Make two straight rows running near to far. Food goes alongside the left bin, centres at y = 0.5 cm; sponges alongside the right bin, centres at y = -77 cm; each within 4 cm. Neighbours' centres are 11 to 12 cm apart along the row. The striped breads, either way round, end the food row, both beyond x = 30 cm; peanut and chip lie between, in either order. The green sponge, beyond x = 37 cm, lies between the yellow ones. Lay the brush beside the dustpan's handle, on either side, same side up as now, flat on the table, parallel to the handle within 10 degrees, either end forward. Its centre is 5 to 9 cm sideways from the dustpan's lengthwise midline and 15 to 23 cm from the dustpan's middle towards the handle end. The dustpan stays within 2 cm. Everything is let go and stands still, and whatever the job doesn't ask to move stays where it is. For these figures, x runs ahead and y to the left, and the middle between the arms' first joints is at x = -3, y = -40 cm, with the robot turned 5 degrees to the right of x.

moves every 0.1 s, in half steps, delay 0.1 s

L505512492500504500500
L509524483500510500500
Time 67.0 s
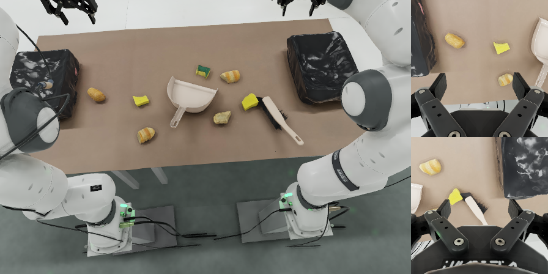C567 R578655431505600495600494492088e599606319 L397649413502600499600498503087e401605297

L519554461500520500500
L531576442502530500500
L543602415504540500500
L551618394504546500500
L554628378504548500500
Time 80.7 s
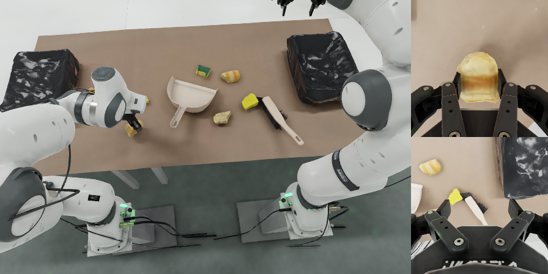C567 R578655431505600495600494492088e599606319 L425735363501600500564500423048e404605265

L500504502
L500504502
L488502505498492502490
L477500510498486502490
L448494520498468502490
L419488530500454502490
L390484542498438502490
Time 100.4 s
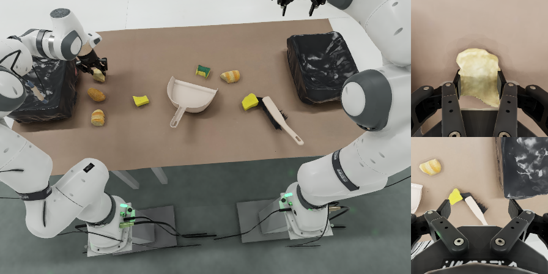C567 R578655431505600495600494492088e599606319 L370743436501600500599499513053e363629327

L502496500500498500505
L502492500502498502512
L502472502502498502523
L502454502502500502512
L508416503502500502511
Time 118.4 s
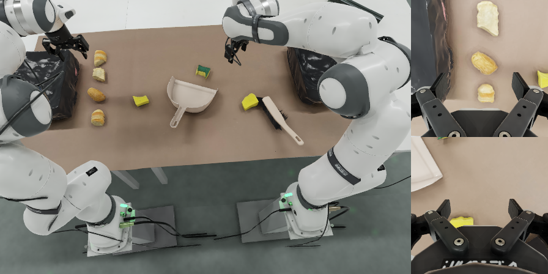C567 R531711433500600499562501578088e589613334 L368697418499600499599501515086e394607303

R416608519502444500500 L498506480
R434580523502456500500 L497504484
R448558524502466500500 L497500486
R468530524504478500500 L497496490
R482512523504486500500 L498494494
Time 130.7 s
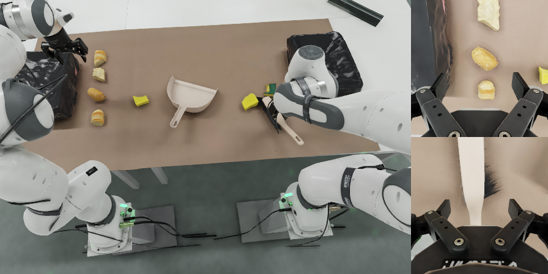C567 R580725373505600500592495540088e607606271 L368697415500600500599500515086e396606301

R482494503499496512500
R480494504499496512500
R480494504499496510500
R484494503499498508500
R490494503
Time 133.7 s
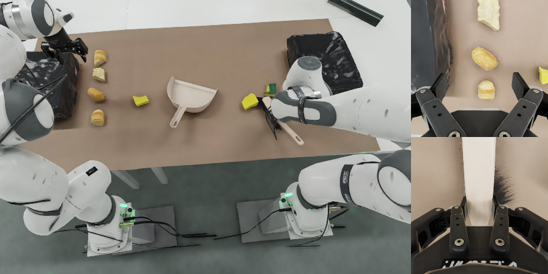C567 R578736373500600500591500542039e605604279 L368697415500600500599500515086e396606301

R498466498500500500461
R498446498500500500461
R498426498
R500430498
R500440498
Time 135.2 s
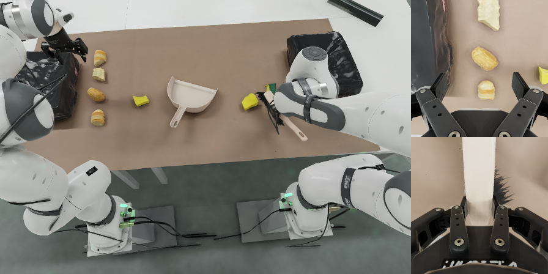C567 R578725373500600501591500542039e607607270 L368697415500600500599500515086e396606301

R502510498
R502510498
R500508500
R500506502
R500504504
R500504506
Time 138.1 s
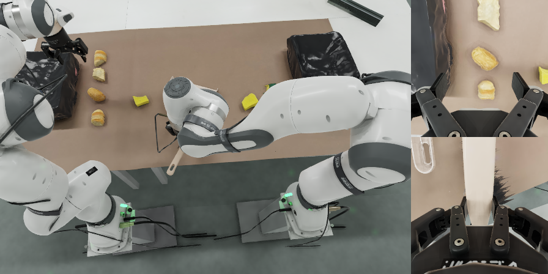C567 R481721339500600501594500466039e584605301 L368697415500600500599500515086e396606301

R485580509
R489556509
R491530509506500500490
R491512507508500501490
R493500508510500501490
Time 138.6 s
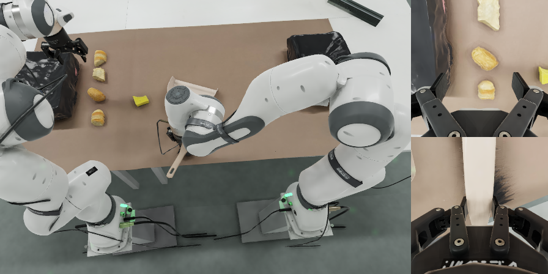C567 R480735340500600496594498465039e580609317 L368697415500600500599500515086e396606301

R493498508510500499490
R495498510510500499490
R497498510508500499490
R495498510506500500490
R495498508
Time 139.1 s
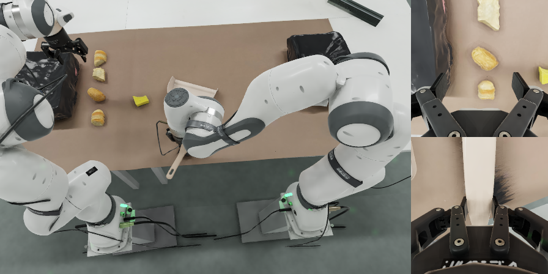C567 R480735340500600498594499465039e580609317 L368697415500600500599500515086e396606301

R498498506
hold
hold
hold
R498498500500500500514
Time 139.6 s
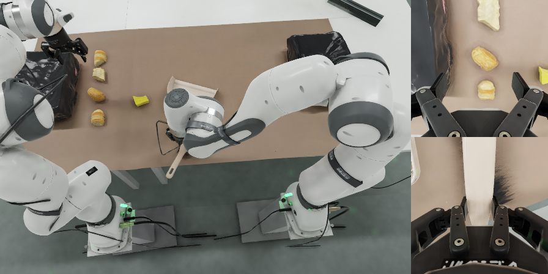C567 R479735340500600500594500465039e580609317 L368697415500600500599500515086e396606301

hold
R498498500500500500507
hold
R500500500500500500505
R500500500500500500512
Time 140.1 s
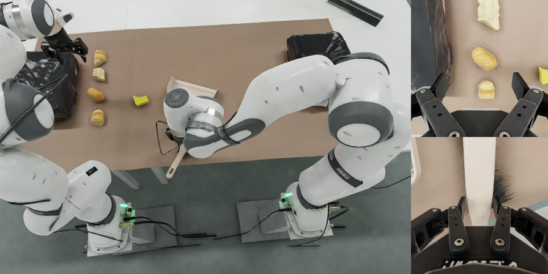C567 R479735340500600500594500465046e580609317 L368697415500600500599500515086e396606301

R500484500500500500522
R500466500500500500511
R496426506498504500511
R495392510496508500500
R482358525492520501500
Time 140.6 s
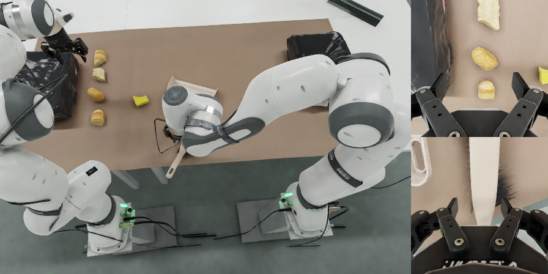C567 R477731342499600500593501463069e580608316 L368697415500600500599500515086e396606301

R469338538490530503500
R452346554483542507507
R437362565477552510507
R422398576471560514511
R407430581467566517505
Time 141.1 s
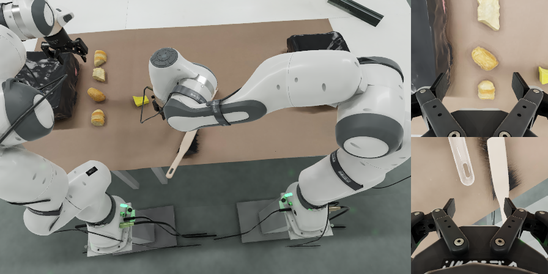C567 R469703353495600499582504442076e582607313 L368697415500600500599500515086e396606301

R393482582464568523508
R387524581464568525500
R394584572468558524506
R405626563474550520500
R429650541483534513500
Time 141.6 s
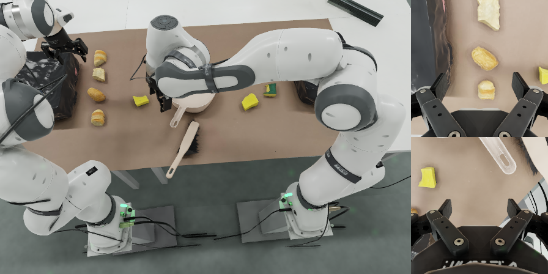C567 R453701370478597491549503413086e577614328 L368697415500600500599500515086e396606301

R448654524489522509500
R465622509494510506500
R482590505496506504500
R492548501
R498516502
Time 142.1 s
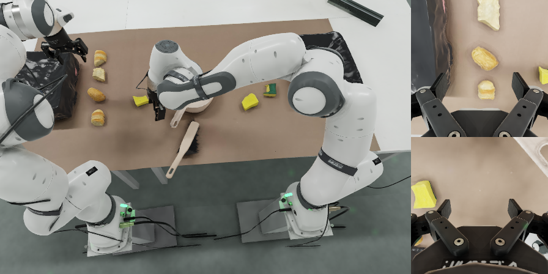C567 R445727374472595488538500407087e569625340 L368697415500600500599500515086e396606301

hold
R502494502
R502494502
R502494502
R504496502
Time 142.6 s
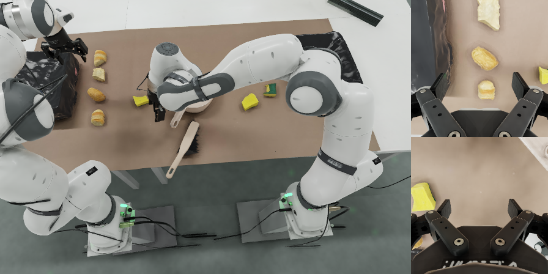C567 R445728374472595488537500407087e568626341 L368697415500600500599500515086e396606301

R504496500
R504496500
R504496500
R506498500
R506500500
R506502498
R506502498
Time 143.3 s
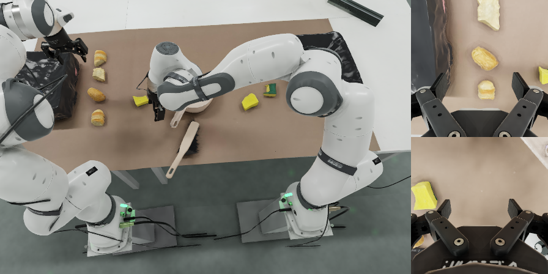C567 R445728375471595489537500407087e568625341 L368697415500600500599500515086e396606301

R504502498
R504502496
R504502496
R502500496
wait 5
R489494511
R480488523
R458476551
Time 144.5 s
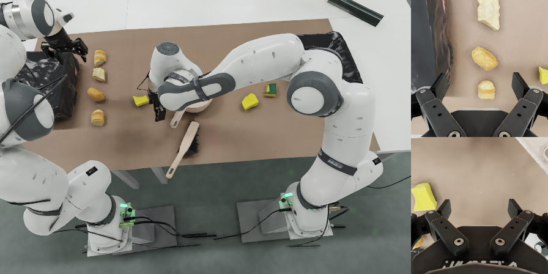C567 R445728375472595489537500407087e568626341 L368697415500600500599500515086e396606301

R436466577
R407468609498496500500
R381480629
R378518623498494502500
R383556613496494502500
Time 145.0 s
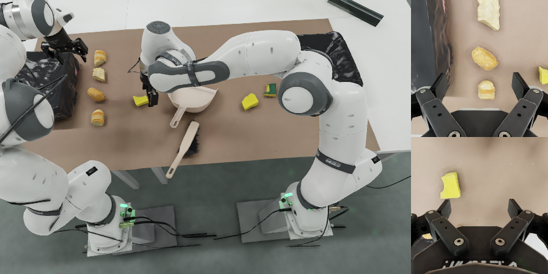C567 R438717388472596490536501407087e563632344 L368697415500600500599500515086e396606301

R409608579496494502500
R436642551
R460644529
R475628518
R479594514504496500500
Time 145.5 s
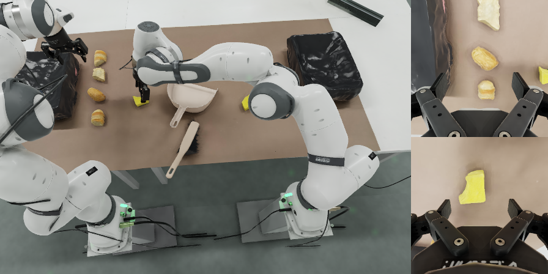C567 R427733398472595486537497407087e551652350 L368697415500600500599500515086e396606301

R481566515506496500500
R481542513506496500500
R481530513506496500500
R483526513506496500482
R483526513506496500482
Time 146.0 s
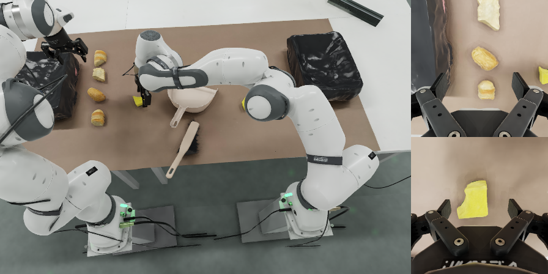C567 R427740398472595486537497407087e549656351 L368697415500600500599500515086e396606301

R485528513506496500463
R485530513506496500480
R483526513506498502460
R483516513504498502460
R489502513502500502460
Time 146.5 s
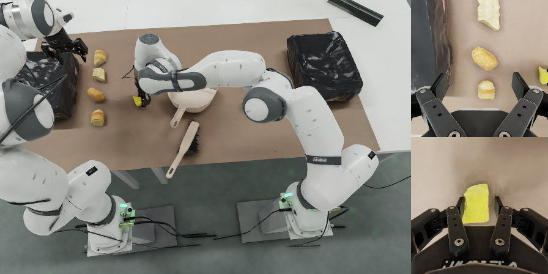C567 R426744398473595487539498408041e548658350 L368697415500600500599500515086e396606301

R495492514502500502468
R503468512500500502471
R503450512500502502471
R505406508500502500471
R508370503
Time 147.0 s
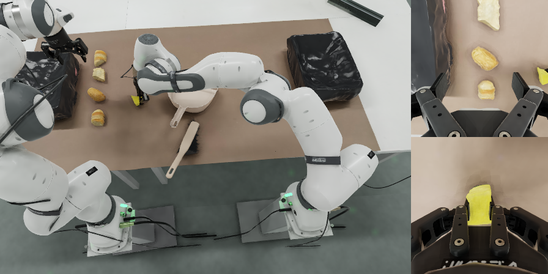C567 R424743400471595489539501408029e547659350 L368697415500600500599500515086e396606301

R538352503
R566350505496504498490
R621376518494508498490
R673406524490512497490
R703440522488512497490
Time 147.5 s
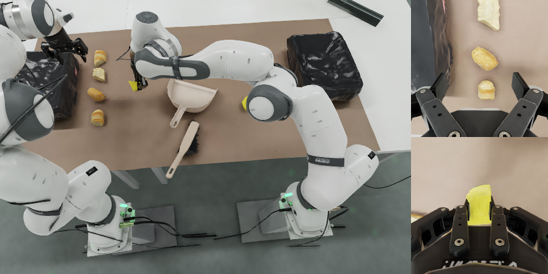C567 R428721406470595492537504407029e552650349 L368697415500600500599500515086e396606301

R715460517490510497490
R683476498492508497490
R648486482494508498490
R593492465494506498490
R555494458494504500490
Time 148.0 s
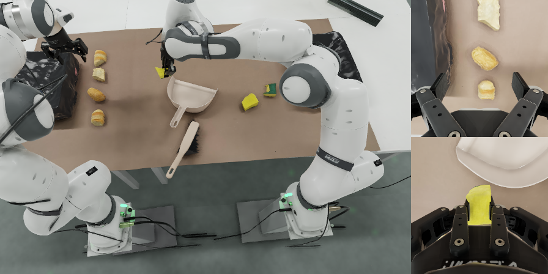C567 R457715416471595492533502405029e570632350 L368697415500600500599500515086e396606301

R531494458
R523492464494502502490
R522490470494502502490
R522488472496504502490
R524490474
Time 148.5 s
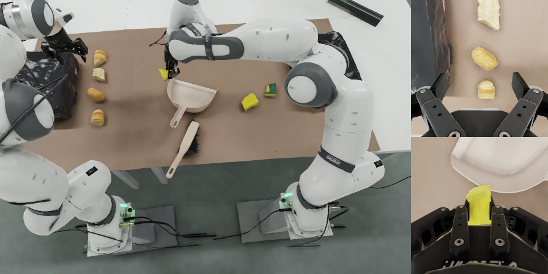C567 R459715414471595491532501405029e573629348 L368697415500600500599500515086e396606301

R524498474
R520508475
R512514479
R503516488
R496512496
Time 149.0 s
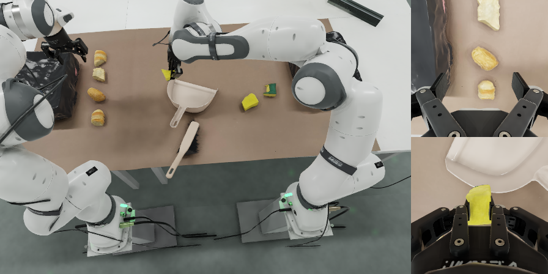C567 R463713411471595491531501405029e575625345 L368697415500600500599500515086e396606301

R494506502
R494502506
R492500505
R492500505
R494500506
R494500506
R494500506
R494500506
R494500506
R494502504
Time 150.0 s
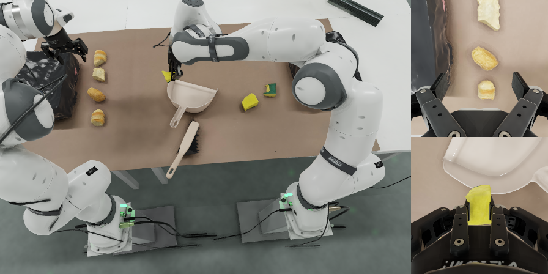C567 R463714411471595491531500405029e575625345 L368697415500600500599500515086e396606301

R496504502
R496502498
R498500496
R498498496
R500498496
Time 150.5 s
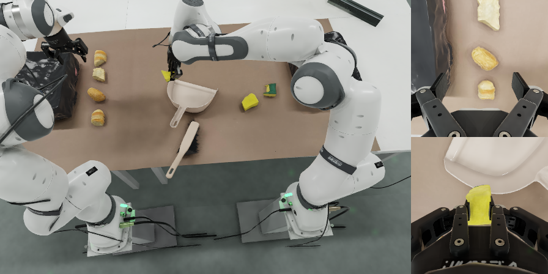C567 R462715412470595491531500405029e575626346 L368697415500600500599500515086e396606301

hold
R504500498
R504500500
R504500500
hold
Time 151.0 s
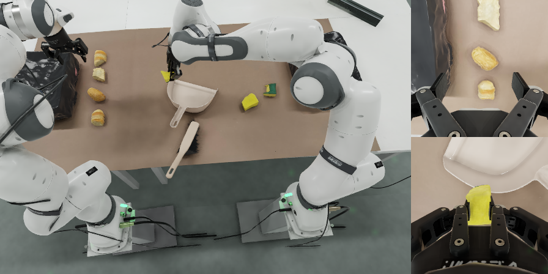C567 R462714411470595490531500405029e575626346 L368697415500600500599500515086e396606301

hold
R522498506
R539498511
R582496525500504500490
R624494534500508500490
R667492539500510498490
R697492540502512498490
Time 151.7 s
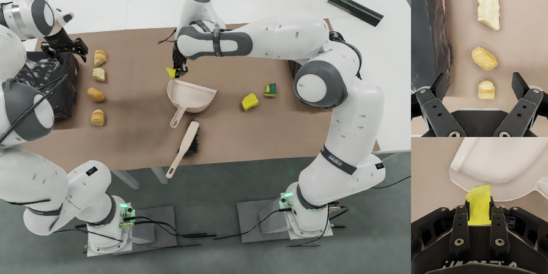C567 R470715416469595490529499404028e578624346 L368697415500600500599500515086e396606301

R712494535502512496490
R716498531504514496490
R714504529504514496490
R711508527504514496490
R709514526504514496490
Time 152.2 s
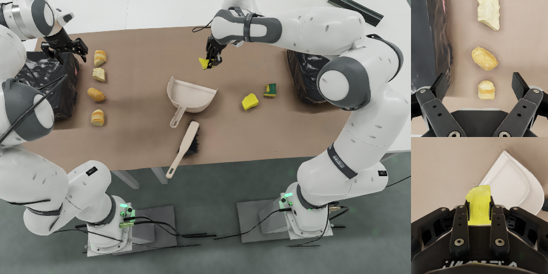C567 R505714428469595491523499403028e591616340 L368697415500600500599500515086e396606301

R704518528502514496490
R700526528502514498490
R696530528502514498490
R692544527500512498490
R686554527500512498490
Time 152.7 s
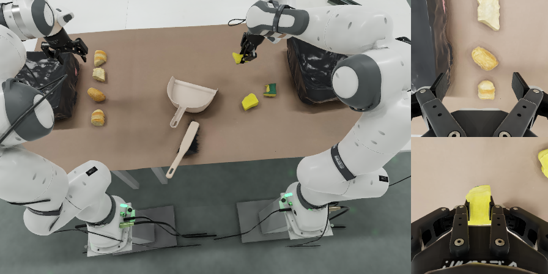C567 R542718439469595495515500401028e599613336 L368697415500600500599500515086e396606301

R659574521500512500490
R631596516500510502490
R579606510502506502490
R540608505
R510590499
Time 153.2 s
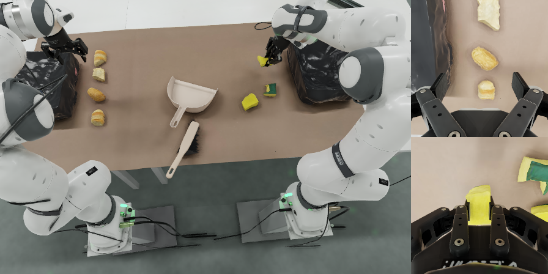C567 R569731444470595496510499401028e605615339 L368697415500600500599500515086e396606301

R500570496
R498540494
R500520494
R500508494
R502504494
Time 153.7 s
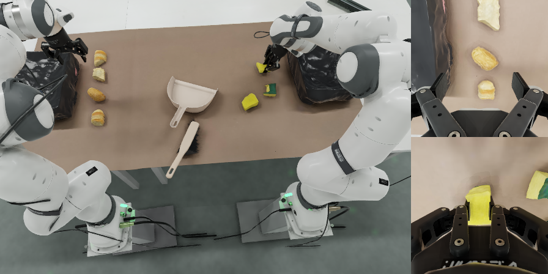C567 R570741444469595495510498400028e607619345 L368697415500600500599500515086e396606301

R502504494
R503504492
R503502490
R503498490
R503494492
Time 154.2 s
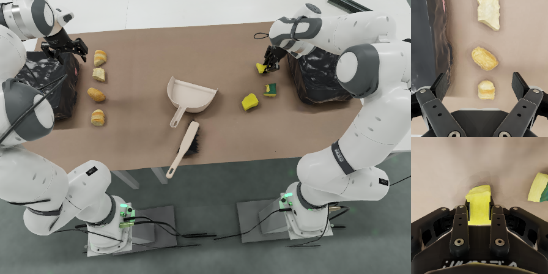C567 R570742444469595497509500400028e607618345 L368697415500600500599500515086e396606301

R502492496
R502492498
R502496498
hold
hold
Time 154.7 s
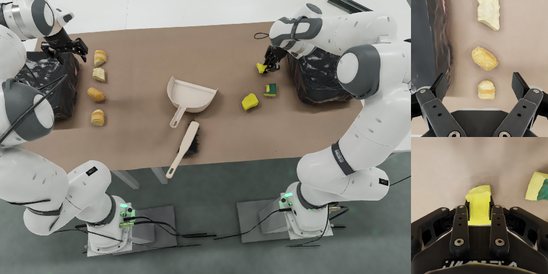C567 R570741443469595498509500400028e606618344 L368697415500600500599500515086e396606301

hold
hold
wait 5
R498500502498500500514
hold
R498500502498500500507
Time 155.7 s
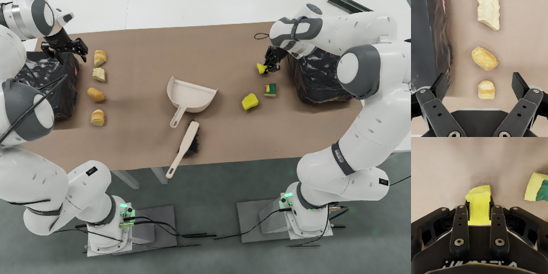C567 R570741443470595497509500400031e606618343 L368697415500600500599500515086e396606301

hold
R498500502498500500505
R498500504498500500512
R500486504500500500523
R500470506500502500512
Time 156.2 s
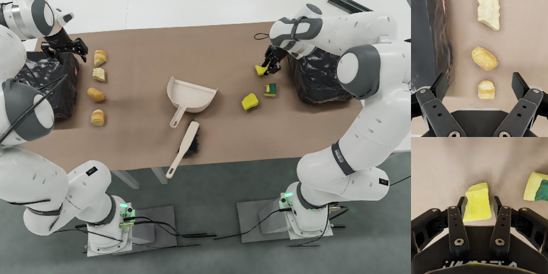C567 R570741443469595497509500400047e606617343 L368697415500600500599500515086e396606301

R494442494500498498514
R489416481500494494500
R474412444503480484510
R461418413506470474508
R449446382509458465517
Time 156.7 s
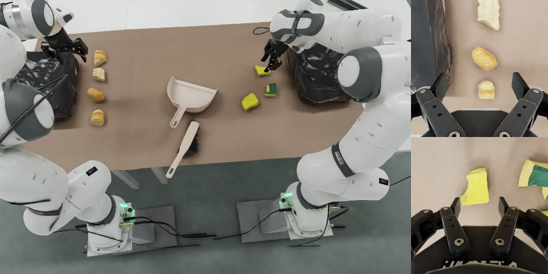C567 R567732441471595495515499401065e604615339 L368697415500600500599500515086e396606301

R449476358513452457510
R457502358513454457516
R468514369517460461507
R488518403516470469509
R500516430516478475500
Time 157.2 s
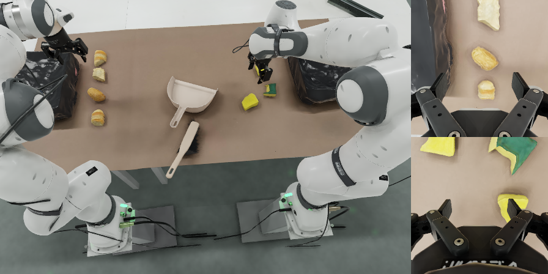C567 R553727419490599494542498409085e597608324 L368697415500600500599500515086e396606301

R513510461514488481500
R520506481511494487500
R521502494509498491500
R520500500509498491500
R518500499509498491500
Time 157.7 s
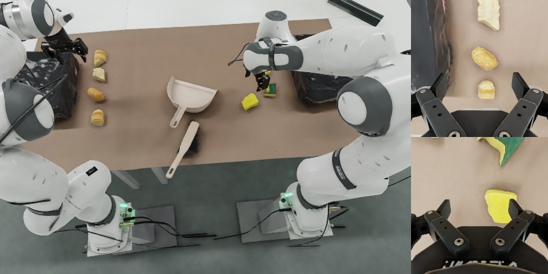C567 R552729413496600496548498412088e595606318 L368697415500600500599500515086e396606301

R518500499509498491500
R514500497507500492500
R510498495504500496500
R506496496
R504496498
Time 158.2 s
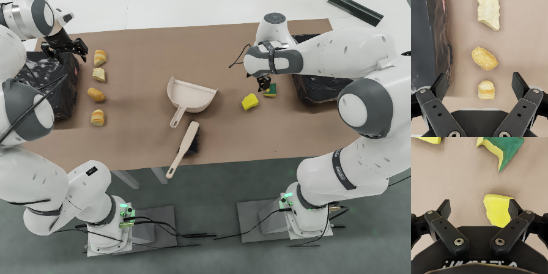C567 R554729412500600499549499413088e595606317 L368697415500600500599500515086e396606301

hold
hold
R500504504
R498504502
R498504502
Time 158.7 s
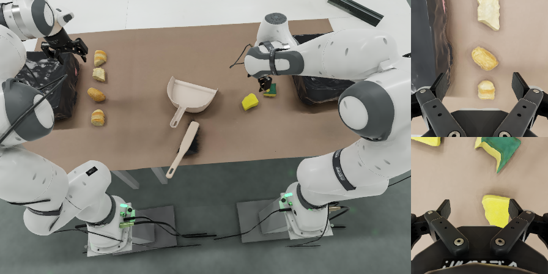C567 R554729412500600500549500413088e595605315 L368697415500600500599500515086e396606301

R496504502
R496504502
R496504502
R498504502
R493494491
R488486479
R478472452
R472458428500498500500
R471470413
R471486407
R482530426
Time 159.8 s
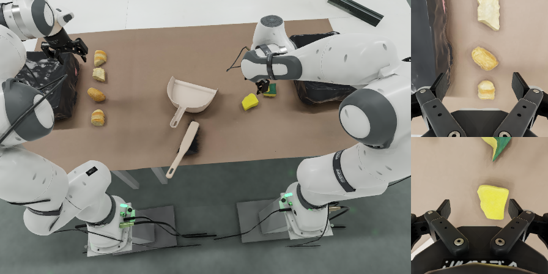C567 R550727406501600500551499414088e594604312 L368697415500600500599500515086e396606301

R490568449
R492586471500504506500
R493590485498502506500
R490576495496502504500
R490560501
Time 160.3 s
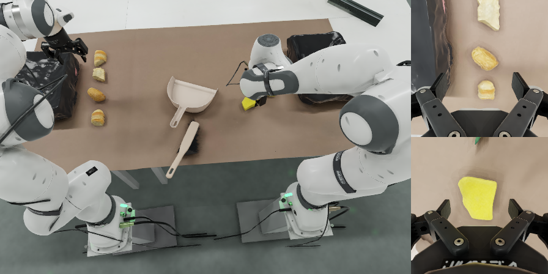C567 R550738398501600501551500414088e593604310 L368697415500600500599500515086e396606301

R490536505
R491520507
R495506510500502502489
R495500510500502502489
R497500510500502500478
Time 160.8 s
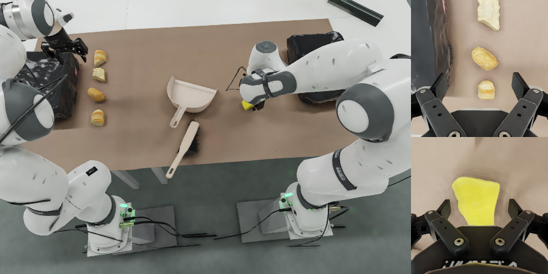C567 R549744397500600500551499414082e593605316 L368697415500600500599500515086e396606301

R497500508500502500488
R497500508500502500460
R497502508500500500460
R496502506500500500460
R496504504500500502460
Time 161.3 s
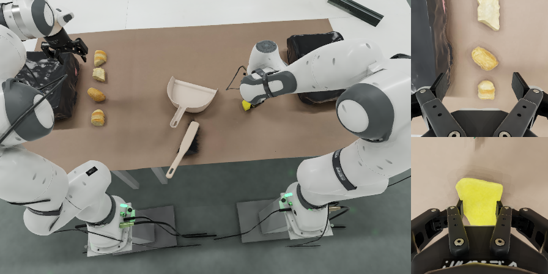C567 R549744398501600500550500414046e593606316 L368697415500600500599500515086e396606301

R494486500498500502460
R496466500500500500460
R504446494498498500460
R513432487498496500490
R515438483
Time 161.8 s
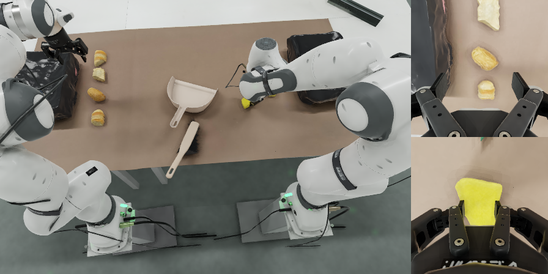C567 R549742400501600500550500414044e593606316 L368697415500600500599500515086e396606301

R512450479
R508464475
R504476474
R504484474
R504486478
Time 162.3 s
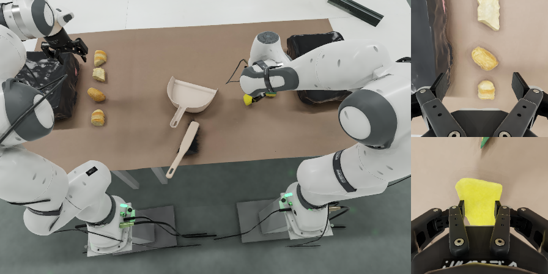C567 R550736400501600500551499414044e593605312 L368697415500600500599500515086e396606301

R505488482
R505492488
R505496492
hold
hold
